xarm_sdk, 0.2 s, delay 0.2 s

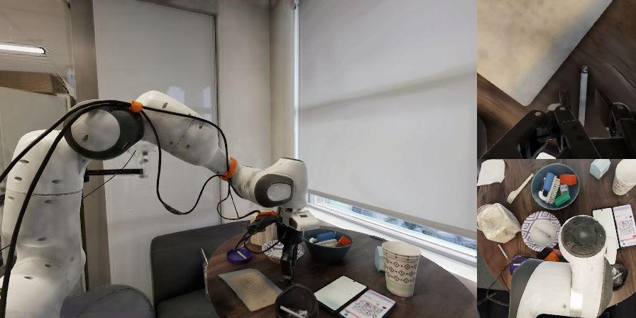R 574 -39 19, -3 0 -100, 76 65 -3, 32. Camera 163 -556 411, 44 90 -7, 90 -44 -2
arm.set_servo_cartesian([574.1, -38.8, 19.0, -178.5, -1.0, 130.3])
arm.set_gripper_position(311)

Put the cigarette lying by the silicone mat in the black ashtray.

arm.set_servo_cartesian([577.5, -39.1, 12.1, -179.4, -0.4, 130.7])
arm.set_gripper_position(309)
